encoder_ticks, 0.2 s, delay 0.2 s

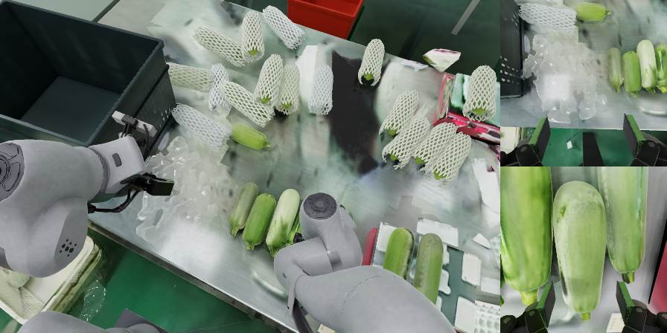R joints 21 11 2 -139 -18 145 35, 445 -98 78, 2 -19 -98, 8 -98 19, 76. L joints 5 -62 7 -159 0 125 9, 351 319 408, 48 -2 -88, 3 -100 4, 88. Camera 160 -5 1032, 43 20 -88, 42 -91 0
2291,2176,2068,465,1838,3700,2442,76,2110,1347,2126,238,2048,3472,2146,88

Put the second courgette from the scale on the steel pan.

2262,2230,2070,443,1864,3794,2397,76,2110,1347,2126,238,2048,3472,2146,88
